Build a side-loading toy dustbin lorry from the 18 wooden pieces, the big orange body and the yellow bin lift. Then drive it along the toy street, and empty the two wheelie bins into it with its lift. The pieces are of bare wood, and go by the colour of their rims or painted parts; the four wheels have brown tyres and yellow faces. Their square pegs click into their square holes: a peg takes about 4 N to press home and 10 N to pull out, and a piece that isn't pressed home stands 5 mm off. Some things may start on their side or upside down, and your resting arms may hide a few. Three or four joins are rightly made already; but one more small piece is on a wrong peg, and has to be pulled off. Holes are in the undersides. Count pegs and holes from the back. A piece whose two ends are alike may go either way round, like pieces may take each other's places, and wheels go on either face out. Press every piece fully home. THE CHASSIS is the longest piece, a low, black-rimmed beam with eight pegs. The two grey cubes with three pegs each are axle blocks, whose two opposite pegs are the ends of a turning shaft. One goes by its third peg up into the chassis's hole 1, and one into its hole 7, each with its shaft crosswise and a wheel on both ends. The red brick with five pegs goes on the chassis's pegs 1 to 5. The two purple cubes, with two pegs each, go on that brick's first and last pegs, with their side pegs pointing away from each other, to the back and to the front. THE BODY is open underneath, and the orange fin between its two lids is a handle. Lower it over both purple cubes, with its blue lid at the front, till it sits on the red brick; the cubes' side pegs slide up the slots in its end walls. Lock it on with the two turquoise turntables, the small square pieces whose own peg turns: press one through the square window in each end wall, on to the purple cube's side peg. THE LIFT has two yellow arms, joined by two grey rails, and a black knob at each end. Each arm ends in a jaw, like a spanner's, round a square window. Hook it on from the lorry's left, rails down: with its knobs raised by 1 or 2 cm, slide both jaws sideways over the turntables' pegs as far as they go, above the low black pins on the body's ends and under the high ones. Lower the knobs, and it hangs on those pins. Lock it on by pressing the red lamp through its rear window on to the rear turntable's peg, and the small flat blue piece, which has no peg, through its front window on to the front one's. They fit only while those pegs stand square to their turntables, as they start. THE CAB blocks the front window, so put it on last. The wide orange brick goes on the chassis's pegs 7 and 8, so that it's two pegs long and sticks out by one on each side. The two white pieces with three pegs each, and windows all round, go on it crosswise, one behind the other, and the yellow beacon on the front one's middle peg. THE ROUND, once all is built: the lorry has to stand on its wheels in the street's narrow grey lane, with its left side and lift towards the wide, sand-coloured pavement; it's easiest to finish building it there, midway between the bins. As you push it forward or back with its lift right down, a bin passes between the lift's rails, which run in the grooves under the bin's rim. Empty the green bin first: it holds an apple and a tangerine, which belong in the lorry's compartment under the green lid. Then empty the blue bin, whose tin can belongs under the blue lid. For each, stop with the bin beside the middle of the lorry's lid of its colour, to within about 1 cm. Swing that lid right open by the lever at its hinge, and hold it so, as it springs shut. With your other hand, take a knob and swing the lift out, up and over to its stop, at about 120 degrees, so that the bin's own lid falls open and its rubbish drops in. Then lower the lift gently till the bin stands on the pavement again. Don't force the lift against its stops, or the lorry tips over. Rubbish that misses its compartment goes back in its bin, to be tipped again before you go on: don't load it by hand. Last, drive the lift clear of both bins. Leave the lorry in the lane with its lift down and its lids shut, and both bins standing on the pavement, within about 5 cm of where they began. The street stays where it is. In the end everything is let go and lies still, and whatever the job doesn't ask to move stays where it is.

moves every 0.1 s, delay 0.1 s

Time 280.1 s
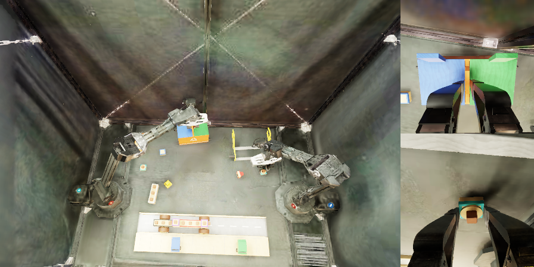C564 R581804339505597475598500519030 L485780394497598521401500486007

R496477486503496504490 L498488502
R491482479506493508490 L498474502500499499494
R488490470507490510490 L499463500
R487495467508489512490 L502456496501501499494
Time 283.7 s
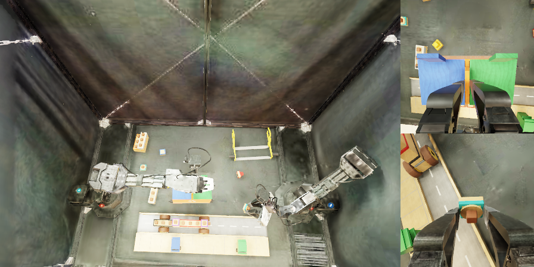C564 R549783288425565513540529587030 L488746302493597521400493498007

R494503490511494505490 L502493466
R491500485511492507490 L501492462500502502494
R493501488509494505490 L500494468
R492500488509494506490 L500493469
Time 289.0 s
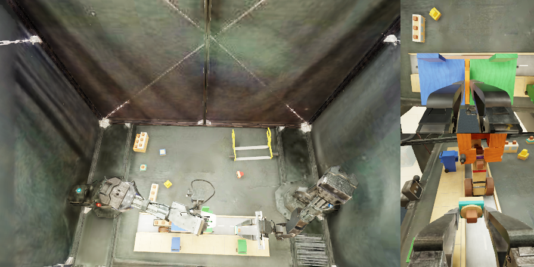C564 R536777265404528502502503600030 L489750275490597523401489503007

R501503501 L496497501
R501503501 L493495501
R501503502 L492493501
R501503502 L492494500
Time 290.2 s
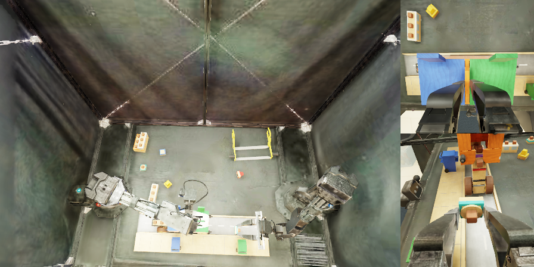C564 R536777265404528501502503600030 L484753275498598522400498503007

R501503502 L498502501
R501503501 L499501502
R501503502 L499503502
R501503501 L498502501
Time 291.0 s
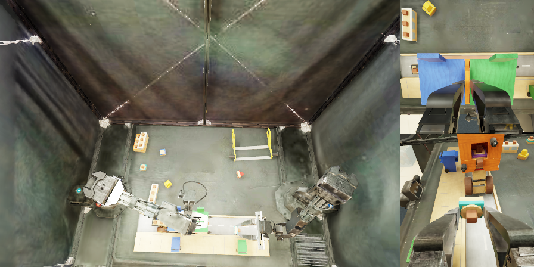C564 R536777265404528501502503600030 L484759275499598522400498503007

R501503501 L499502502
R501503502 L499503502
R501502501 L499503502
R501502501 L500503502
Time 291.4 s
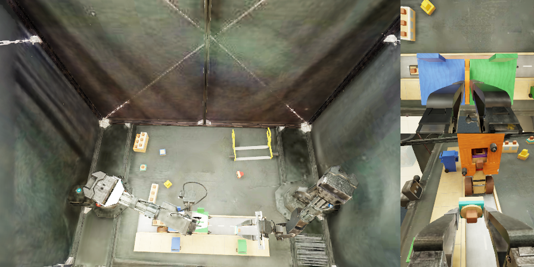C564 R536777265404528501502503600030 L484761275499598522400498503007

R501502502 L499504503
R501503502 L499504502
R501503501 L499505503
R501503501 L500503502
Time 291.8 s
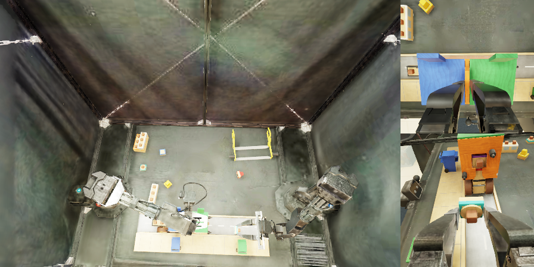C564 R536777265404528502503503600030 L484764275499598522400499503007

R500503502 L500504503
R501503501 L499505503500499500494
R501503502 L498506503
R501503502 L497507502
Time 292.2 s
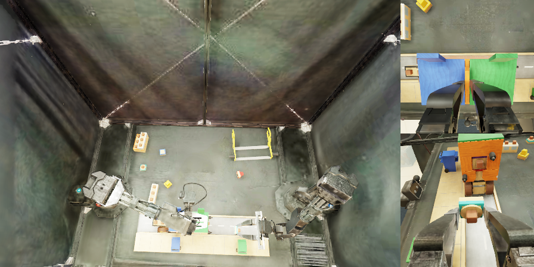C564 R536777265404528502502503600030 L484765275501598522400500503007

R501502502 L497509502501499502494
R501503502 L497511501500500503494
R501502501 L497513502501499503494
R501503502 L497513501501499503494
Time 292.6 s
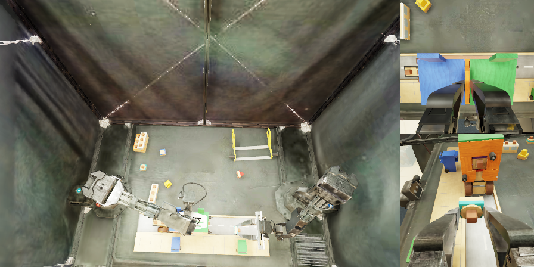C564 R536777265404528502502503600030 L485765275501598522400501503007

R501503502 L500500500500500500494
R501503501 L500500500
R501503502
R501503501
R491504505501503503490
R481505509502505505490
R469505513502508507490 L500502501
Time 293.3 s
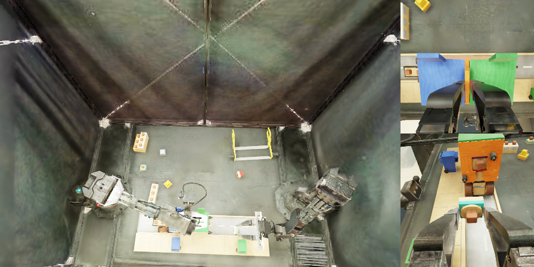C564 R533778266403525504504503600030 L485765275502598522400501503007

R465506513503508508490
R469505511502507507490
R474503508502505506490
R479502505501503504490
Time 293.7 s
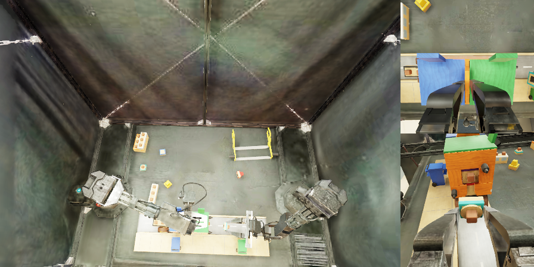C564 R522780269402517512513502599030 L485765275502598522400501503007

R482503506501503503490 L500501502
R485502505501503502490 L500502500
R491501504 L500501499
R493501504
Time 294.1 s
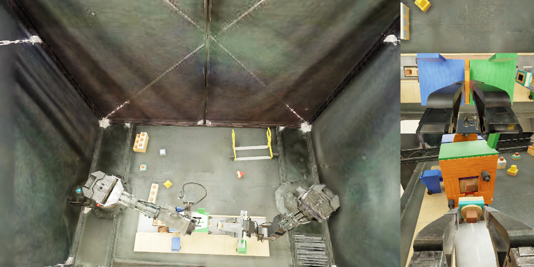C564 R517780270402515515515502599030 L485765275502598522400501503007

R493501502
R492501503
R492501503
R491501502
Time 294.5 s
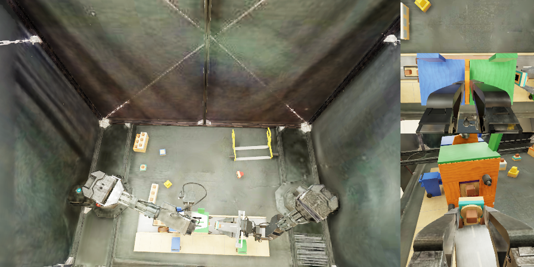C564 R514780270402514515516502599030 L485765275502598522400501503007

R493502502
R496501503
R499502503
R500502503
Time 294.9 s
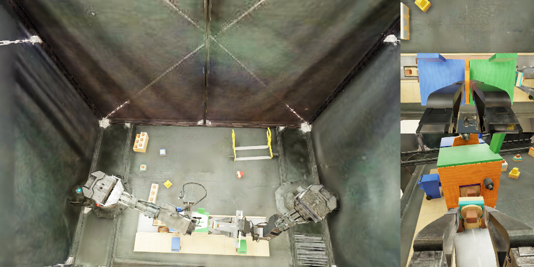C564 R512780270402514515516502599030 L485765275502598522400501503007

R500501503
R500502503
R500502502
hold
hold
R500500502
R500500502
R500501502
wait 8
R497502499500500501490
R494502497500499501490
R492501497
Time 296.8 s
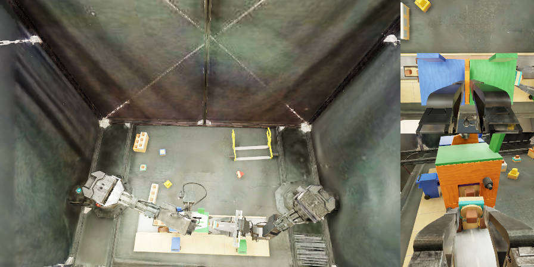C564 R511781271402514515515500599030 L485765275501598522400501503007

R492499499
R493499500 L501501500
R494500500 L502501502501500499494
R495494500499500502490 L502502501
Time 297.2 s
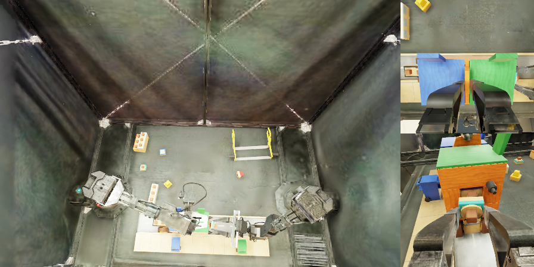C564 R509780271402513515515500599030 L485765275501598522400501502007

R495489501499501503490 L503502501
R497490501 L502502500
R497488503 L502503500
R498487506499502502490 L501503499
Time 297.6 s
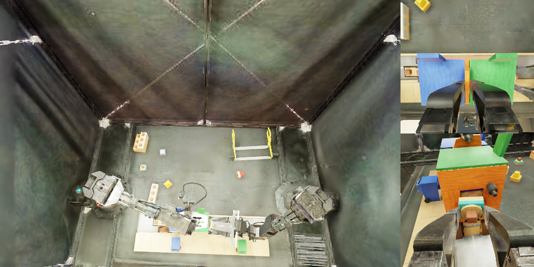C564 R509780271402513515515500599030 L485765275501598522400501503007

R499487508499502502490 L501502499500500499494
R499490507 L501503499
R499491507 L501504498
R499491510498502502490 L501503497
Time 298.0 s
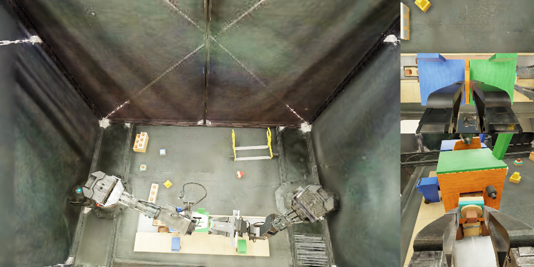C564 R509779271402513515515500599030 L485765275501598522400501502007

R498491514498503502490 L501503497
R498490514498504503490 L501503496
R499491511498503502490 L500503496
R499493512498503502490 L500502496
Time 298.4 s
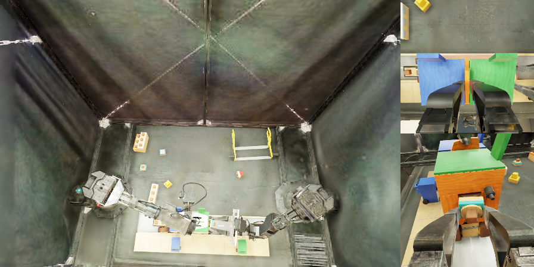C564 R508779272402513515515499599030 L485765275502598522400501502007

R500497515499504501490 L500501495499502499494
R500497515499504501490 L501501496
R499496515498504501490 L500502496
R500498515499504501490 L500500496
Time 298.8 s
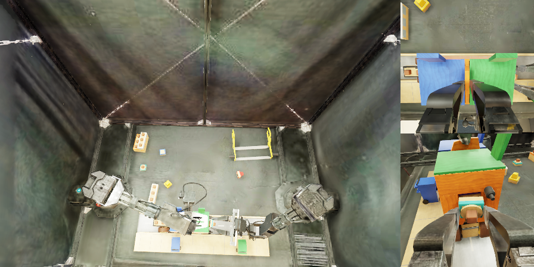C564 R508779272402513515515499599030 L485765275502598522400502502007

R500501515499504500490 L501499496
R500500516498504500490 L500500496
R500500516499505500490 L500500496
R498498514499504501490 L500501496
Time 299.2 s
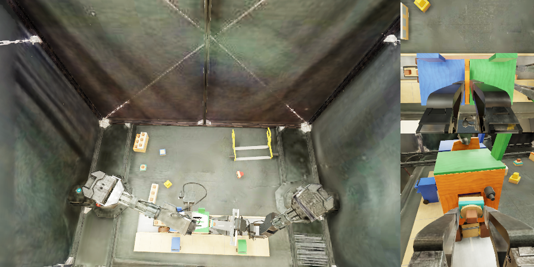C564 R508779272402513514515500599030 L485765275502598522400502502007

R496496514498505501490 L500501496
R497497513498504501490 L501501496
R496496515498505501490 L500500496
R497497509499499497490 L501499498
R498497504500494493490 L502500501500500499494
R499497503500490494490 L502499501
R501498502500488496490 L502499502
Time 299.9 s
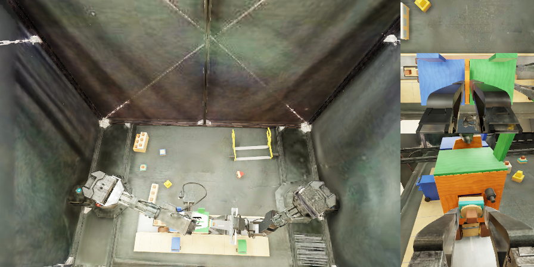C564 R508779272402519508508499600030 L485765275502598522400501502007

R500497499499495495490
R499495498499502493490 L502499501
R500496497499505493490 L502498501
R500498499498503497490 L502499502
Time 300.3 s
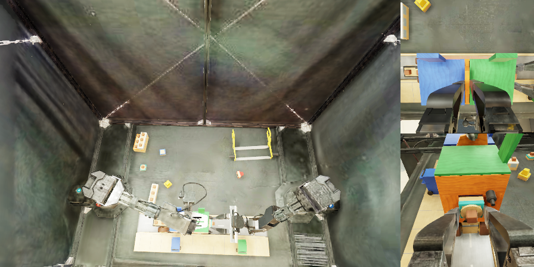C564 R508779272404526506505497600030 L485765275502598522400501502007

R501500501498499501490 L502499501
R501502501499497503490 L502499501
R501501503 L502500501
R501501501 L502499501
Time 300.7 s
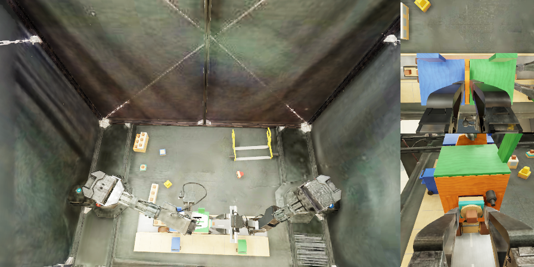C564 R508779272403524504504498600030 L485765275502598522400501502007

R501502501 L503498501
R502502501 L503498501
R501501502 L502498500
R501502501 L502498502
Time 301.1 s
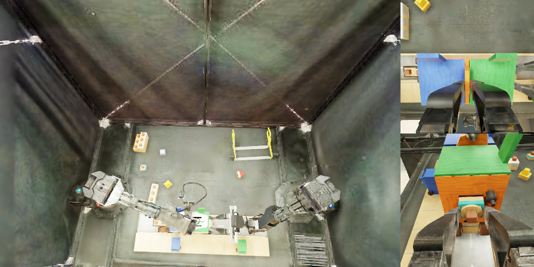C564 R507779272403524504503498600030 L485765275502598522400502502007

R501502501 L502499501
R502502501 L502499501
R501501501 L502499500
R501502501 L502499501
R502502502 L502498501
R502500500 L502500501
R501502501
R501500501 L502498501
R502501501 L502499501
R501501502
R502501501 L502499501
R502501501 L502499501
L502499501
R498499500 L503499502
R495497501499501501490 L504502501
R493494501498504498490 L506503502501500498494
R492492500498507496490 L508501504
R494493503498500497490 L508502503
R494494507499492499490 L510501504500500496494
R494493506499492501490 L510501505500500496494
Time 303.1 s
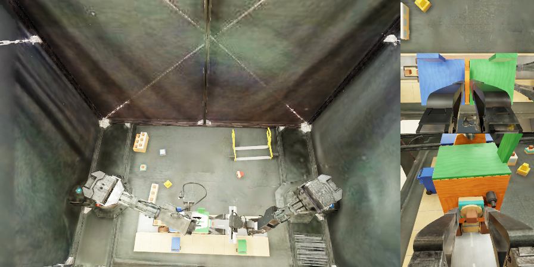C564 R507779272404529503503500600030 L485765275501598522400501502007

R496496505501496506490 L511502505501500496494
R497498504501500511490 L511501504500500496494
R496497504501501511490 L511501504500500496494
R496494503500503505490 L511502505501500496494
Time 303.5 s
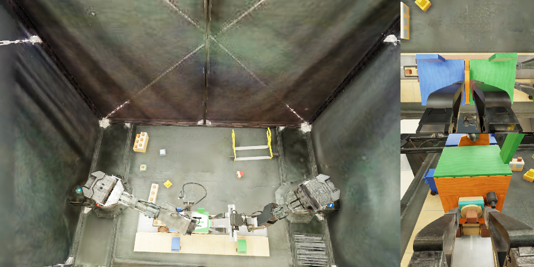C564 R506779272402521499499499600030 L485765275502598521400501502007

R495492502499505500490 L511502506501499497494
R495490501499506498490 L510501505501500497494
R495491501499504499490 L510500505501500497494
R494492501 L509501505501499497494
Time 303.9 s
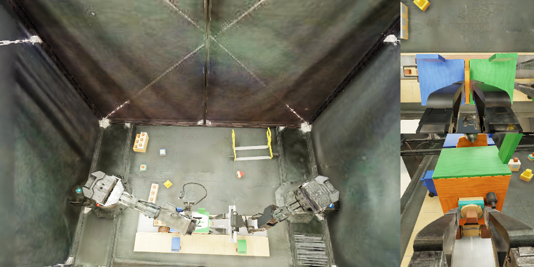C564 R507779272403524504504499600030 L485765275502598521400502503007

R494492502 L509502504501499497494
R494491502 L509502505
R494491502 L509501504501500497494
R494491501 L509502505
R494491502 L509502505501499497494
R494491502 L509502505501499497494
R500495500500500502490 L505498501500500498494
R506502498500499500490 L500495497
R505500498 L501495498500499498520
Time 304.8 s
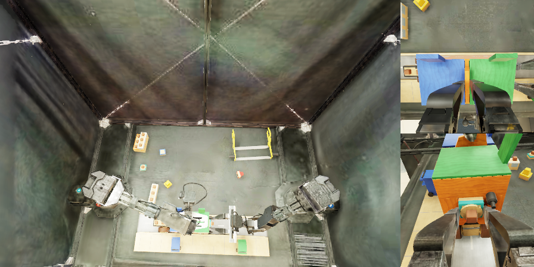C564 R507779272403524504504499600030 L485765275502598521400502502007

R504498499 L500496497500500499520
R503499500 L500497500500500499515
R503500500 L500496499
R502498500 L500495499
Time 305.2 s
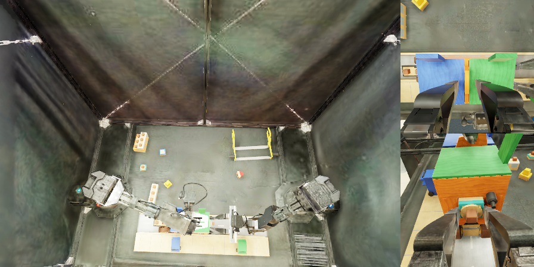C564 R507779272403523504504499600030 L486765275504598521400503502026

R503499500 L499496499
R503500500 L499496499
R502499500 L498496498
R502499500 L498496499
R503499500 L499496499
R502498499 L499496499
R503499500 L498486497
R503500500 L498474496
R503500499 L496466499500502501500
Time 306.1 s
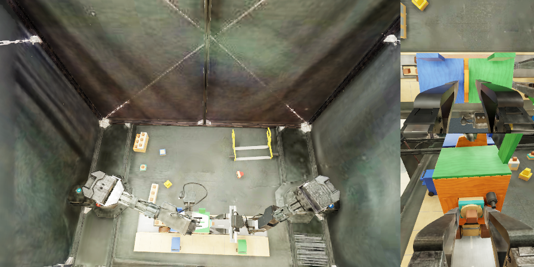C564 R507779272403523504504499600030 L486762275503598521400503502026

R503499499 L495462501499504501500
R502499500 L487476514498510503500
R503500500 L482489527496515505500
R512499499 L479495537495517505505
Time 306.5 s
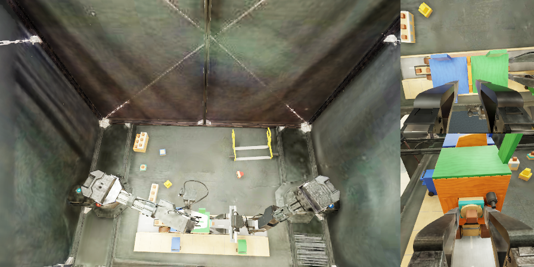C564 R507779272403523504504499600030 L483754277501598518401499515026

R522499499 L478499540495517506505
R530498499 L477499539495517506505
R534499498500500499490 L478500537495517506500
R535500499 L478500536495517505500
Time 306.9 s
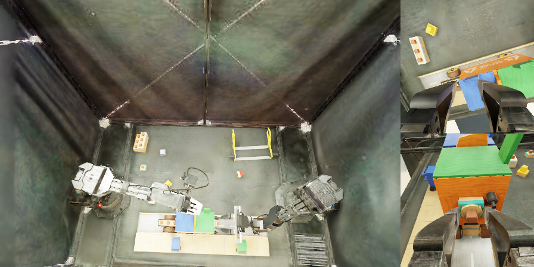C564 R515779272403524504504499600030 L476755291497599512408493538032

R536500499 L478500537495517506500
R534501499 L477500537495517506505
R531500498501499499490 L477500537495517506505
R520501500 L477501536495517506505
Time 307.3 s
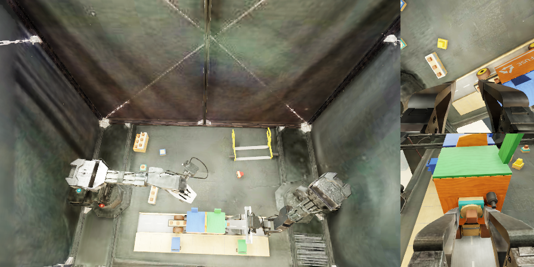C564 R526779271403524504504499600030 L470755304492599506420490560036

R511501500 L477501536495518506500
R506501500 L477500536495518506500
R503501500 L476500536495517506500
R504501500 L476501536495517507500
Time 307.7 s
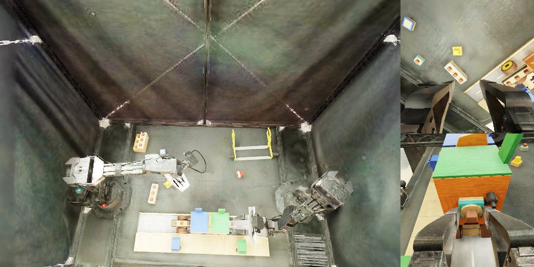C564 R528779271403524504504499600030 L463756317486599502438489578038

R504501500 L476501536495517507500
R503501501 L477502536495517507506
R503501501 L477503537495517507506
R503501500 L477502537495517507506
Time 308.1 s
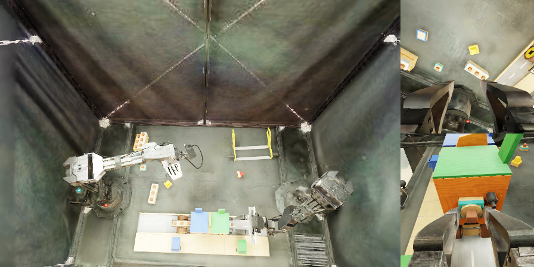C564 R528779271403524504504499600030 L456756330480598500460492591044

R503501500 L479502537495517507500
R503501500 L479503537495518507500
R503501500 L480503537495518507500
R503501500 L479505536495517507505
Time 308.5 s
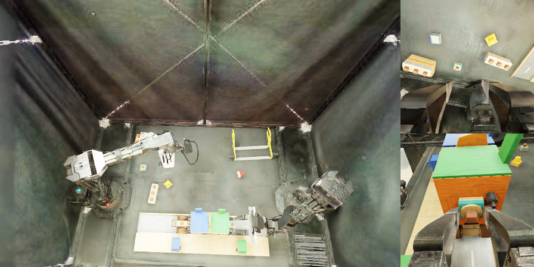C564 R528779271403524504504499600030 L449757342472596499484496599046

R503501501 L479509536495517507505
R503501500 L486507523497510505500
R502500500 L489519514498506503500
R503501499 L492532510498505502500
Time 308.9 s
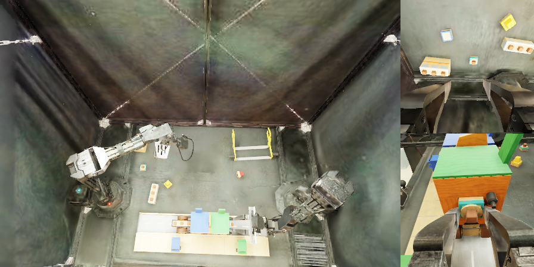C564 R528779271403524504504499600030 L444759352467595500499499600051

R503501500 L492540509498506503500
R503502501 L493529507498503503500
R503502500 L495530503
R503501500 L496535500
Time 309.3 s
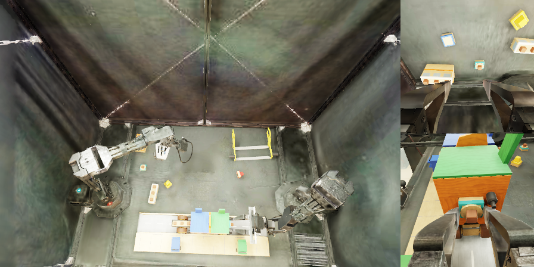C564 R528779271403524504504499600030 L442770354466594501505501600051

R502501500 L497541499
R503501500 L496530499
R503501500 L495526498
R503501500 L493525497
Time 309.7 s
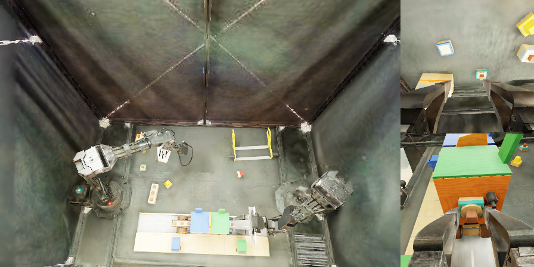C564 R528779271403524504504499600030 L442781354466594501505501600051

R503502500 L492523497
R503500500 L493520496
L492516496
R502501499 L491512496
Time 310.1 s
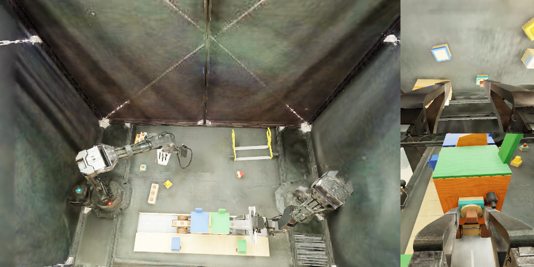C564 R529779271403524504504499600030 L441788354466594501506501600051

R502501500 L491510497
R502501500 L490509496
R502501500 L490508496500498501500
R502501499 L490506496
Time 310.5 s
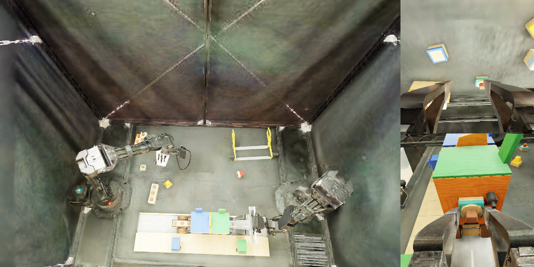C564 R529779271403524504504499600030 L439791353465594501505501600051

L491505496
L493502497
R502501500 L494500498
R502501500 L496499500
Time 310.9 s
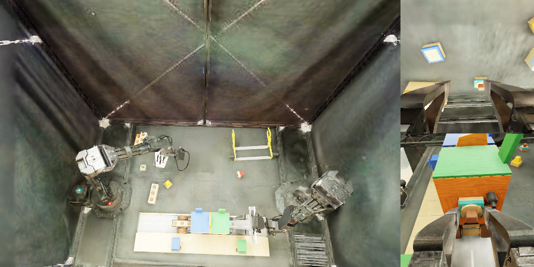C564 R529779271403524504504499600030 L437792352465594501505501600051

L497499499
L496499499
L495499499
L497498499
L496500499
L497499499
L497498499
L497499499
L496499499
L496499498
L497498499
L497499499
L497498499
L496499499
L497499499
L497499499
L498498499
L496498499
L497499499
L497499499
L496499499
L496499499
L489500495
L481502491
L471504486501498499500
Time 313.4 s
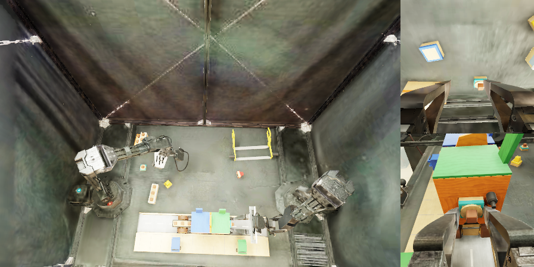C564 R529779271403525504503498600030 L435793351465594501505501600051

L468506485
L472506487
L476507490
L479509491
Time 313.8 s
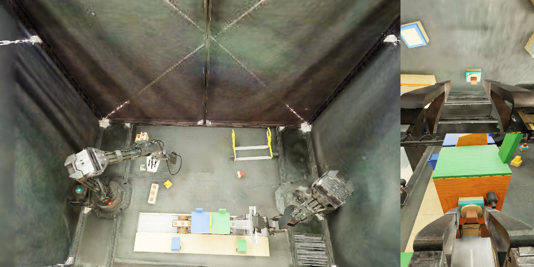C564 R529779271403525504503498600030 L426795347466594502505500600051

L481510492
L485508493
L489508496
L491508497
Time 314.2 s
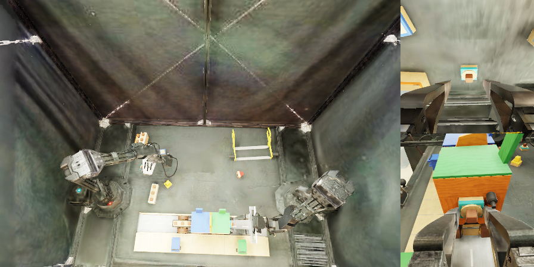C564 R529779271403525504503498600030 L422797345466594502505500600051

L492509498
L492509497499498502500
L492510497499498502500
L492510497499498503500
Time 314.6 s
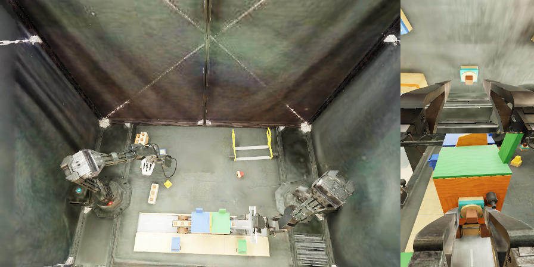C564 R529779271403525504503498600030 L421799345467594502504499600051

L493507497
L493505497
L494503497
L494503497
